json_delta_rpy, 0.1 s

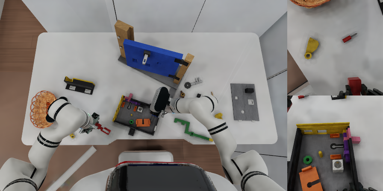R 315 -32 24, 17 47 -87, 94 -34 -1, 8. L 231 228 65, 1 1 -100, 86 -50 0, 23. Camera 147 19 872, 25 -1 -97, -2 -100 1

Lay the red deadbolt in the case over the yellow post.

{"right": {"grip": 0.00}, "left": {"position": {"x": 13.2, "y": -22.4, "z": 4.9}, "rotation": {"roll": -0.2, "pitch": 0.0, "yaw": 1.6}, "grip": 0.00}}
